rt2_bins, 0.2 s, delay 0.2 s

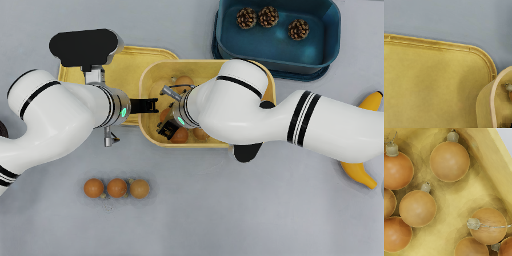R 387 23 72, 21 24 -95, -86 51 -6, 36. L 401 70 89, 30 -25 -92, -3 -97 26, 4. Camera 154 15 857, 26 -4 -96, -1 -100 4

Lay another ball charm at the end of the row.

0 108 121 155 126 127 142 193 128 128 128 128 127 128 255
